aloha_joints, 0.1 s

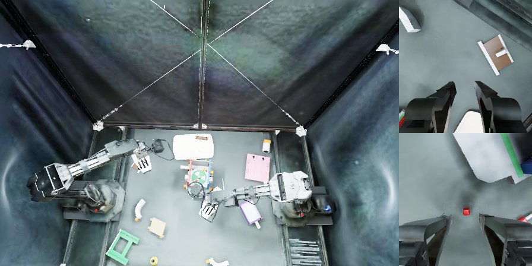R joints 2 19 15 0 55 37, -21 -67 37, 0 1 -100, 82 -57 -1, 37. L joints 35 -17 31 0 75 4, 146 268 170, 0 0 -100, 87 50 0, 23. Camera -212 12 1254, 44 -1 -90, 2 -100 2
[0.612, -0.303, 0.546, 0.002, 1.307, 0.075, 0.36, 0.034, 0.333, 0.259, 0.009, 0.954, 0.642, 0.57]

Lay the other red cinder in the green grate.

[0.612, -0.303, 0.546, 0.002, 1.307, 0.075, 0.36, 0.034, 0.363, 0.279, 0.009, 0.928, 0.642, 0.58]
